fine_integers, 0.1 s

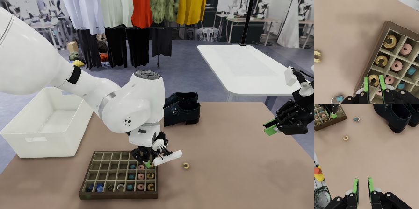R 310 -339 207, 22 53 -82, 92 -38 0, 22. L 314 29 43, 0 0 -100, -53 85 0, 24. Camera -95 4 577, 82 0 -57, 0 -100 0
30960,-33923,20718,-22566,-15048,-7172,2241,31394,2900,4278,8715,-30136,-19,2372

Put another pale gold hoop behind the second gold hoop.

30962,-33932,20690,-22582,-15027,-7166,2167,31386,2986,4366,8730,-30123,-24,3872
